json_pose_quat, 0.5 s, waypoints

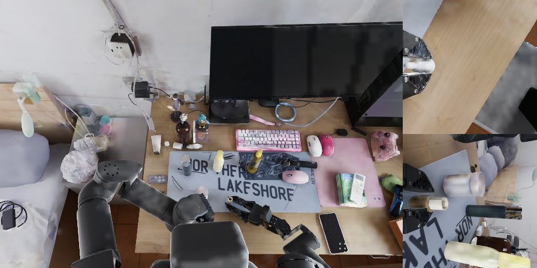R 332 -120 36, 48 83 -28, 87 -50 1, 24. L 237 5 60, -1 2 -100, -51 86 2, 23. Camera 38 7 1233, 46 0 -89, 1 -100 0
{"right": {"position": [0.332, -0.120, 0.036], "rotation": [0.295, -0.691, -0.403, -0.522], "gripper": 0.024}, "left": {"position": [0.237, 0.005, 0.060], "rotation": [0.003, 0.264, -0.964, -0.009], "gripper": 0.023}}

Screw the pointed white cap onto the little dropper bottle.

{"right": {"position": [0.260, -0.039, 0.024], "rotation": [0.304, -0.689, -0.407, -0.517], "gripper": 0.008}, "left": {"position": [0.267, -0.021, 0.106], "rotation": [0.001, 0.442, -0.897, 0.000], "gripper": 0.009}}
